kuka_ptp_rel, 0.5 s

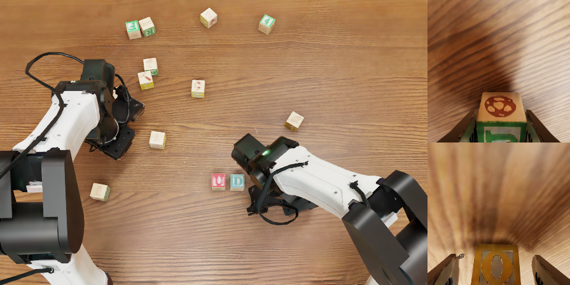R joints 39 105 57 -55 25 -63, 233 -152 20, 11 -46 -88, 96 27 -2, 54. L joints 1 108 68 -50 0 30, 330 254 26, 1 -1 -100, -49 -87 0, 29. Camera 33 48 892, 33 -1 -94, 0 -100 1

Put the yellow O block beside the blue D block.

R: PTP_REL {A1 0.08, A2 -1.63, A3 0.78, A4 -0.43, A5 0.14, A6 -0.01}
R: GRIP(0.0)
L: PTP_REL {A1 0.05, A2 -0.52, A3 0.02, A4 -0.05, A5 0.12, A6 -0.02}
L: GRIP(0.0)
